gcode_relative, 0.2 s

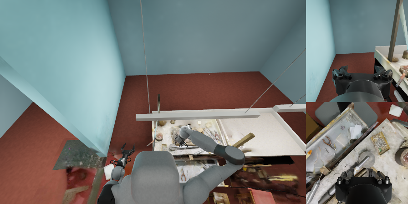R 419 -265 109, 2 7 -100, 68 73 6, 40. L 419 216 165, 95 -15 -26, -16 -99 1, 89. Camera -40 -42 1300, 66 1 -75, -1 -100 -3

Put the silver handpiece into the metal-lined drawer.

T1 G91 G1 X-9.5 Y-106.8 Z-26.2 A-0.6 B0.5 C-12.9 S40.1
